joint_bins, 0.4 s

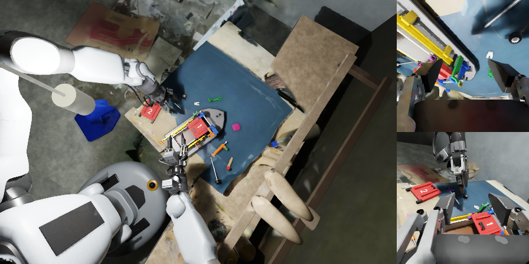R joints 28 61 -112 108 56 22 34, 446 99 187, 49 82 -30, 85 -39 34, 56. L joints -48 -56 138 -83 67 0 -29, 533 233 89, 26 -50 -82, 64 73 -24, 74. Camera 463 -40 1087, 8 11 -99, 81 -59 0

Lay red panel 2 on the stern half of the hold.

141 126 110 119 80 142 109 141 111 138 135 90 92 113 179 194
